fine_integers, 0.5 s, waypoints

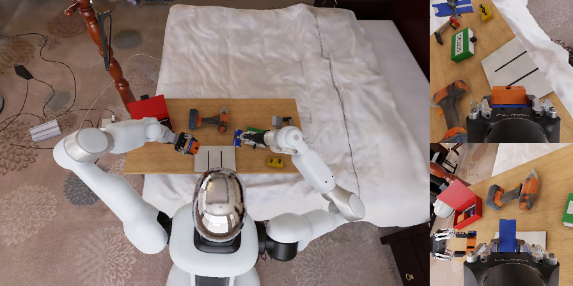R 480 -78 342, 39 63 -68, 18 -77 -61, 30. L 463 134 262, 19 -56 -81, -86 31 -41, 60. Camera -168 6 1376, 51 2 -86, 5 -100 1
47984,-7814,34203,-23849,-457,-5649,2996,46258,13395,26165,15149,-24209,9090,5999

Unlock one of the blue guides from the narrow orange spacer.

49856,-13858,35608,-24951,-6613,-8761,0,46286,13404,26174,15141,-24207,9097,1950
